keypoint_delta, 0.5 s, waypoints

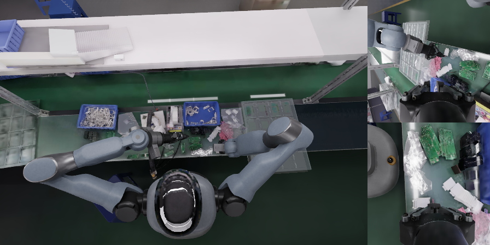R 228 1263 245, -10 97 22, 0 -22 97, 1. L 13 991 243, 74 64 21, -62 77 -18, 16. Camera 1287, 0 95 31, 100 0 0

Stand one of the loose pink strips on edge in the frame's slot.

R499501494500498503500500494 L500500500497504500502497501
